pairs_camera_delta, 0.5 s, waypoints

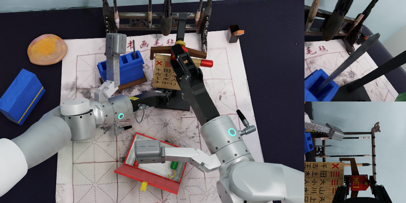R 47 -78 640, -39 -84 38, 0 -41 -91, 40. L 52 -22 868, 80 -23 56, 60 16 -79, 0. Camera 808, 0 -41 -91

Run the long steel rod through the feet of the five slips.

R: position x=+4 y=+10 z=-4 rotation rx=+0.1 ry=-0.6 rz=-0.2 grip=+11 | L: position x=-38 y=+26 z=-58 rotation rx=+3.9 ry=-8.1 rz=+4.5 grip=+18
